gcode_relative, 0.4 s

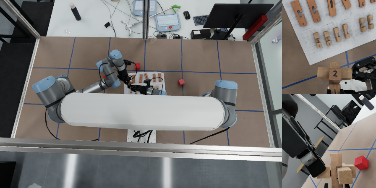R 331 117 241, 32 92 -23, 53 -38 -76, 30. L 348 143 286, -34 -19 -92, -23 -93 28, 18. Camera -181 -4 1635, 30 1 -95, 3 -100 -1

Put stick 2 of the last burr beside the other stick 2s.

T1 G91 G1 X0.8 Y1.4 Z-0.1 A0.0 B0.0 C0.0 S29.7
T2 G91 G1 X0.0 Y0.0 Z0.0 A0.0 B0.0 C0.0 S0.3
